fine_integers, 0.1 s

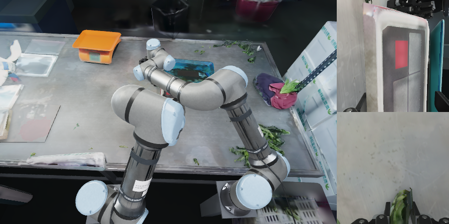R 728 78 15, -1 -1 -100, 94 -33 0, 30. L 569 -63 90, 89 -12 -44, 44 -6 90, 88. Camera -104 41 935, 54 -4 -84, -4 -100 2
72754,7800,1462,25616,18116,-148,3047,56876,-6295,9005,16194,14161,8806,8760

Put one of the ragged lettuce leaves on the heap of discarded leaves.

72721,9985,1558,25616,18121,-122,2937,56875,-6295,8992,16199,14159,8807,8760
